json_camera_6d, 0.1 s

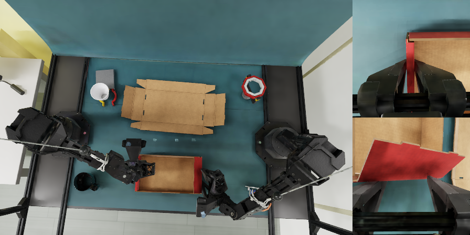R 112 245 932, -47 -37 81, 1 -91 -41, 58. L -160 203 975, 0 3 100, 100 3 0, 8. Camera 1026, 0 -24 -97
{"right": {"position": [0.112, 0.245, 0.932], "rotation": [-0.885, 0.183, -0.428, 0.008, -0.913, -0.409], "gripper": 0.058}, "left": {"position": [-0.160, 0.203, 0.975], "rotation": [0.034, -0.999, 0.034, 0.999, 0.034, -0.003], "gripper": 0.008}}

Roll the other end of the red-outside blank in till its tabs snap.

{"right": {"position": [0.110, 0.242, 0.940], "rotation": [-0.829, 0.375, -0.415, -0.168, -0.875, -0.454], "gripper": 0.059}, "left": {"position": [-0.160, 0.203, 0.975], "rotation": [0.034, -0.999, 0.034, 0.999, 0.034, -0.003], "gripper": 0.000}}
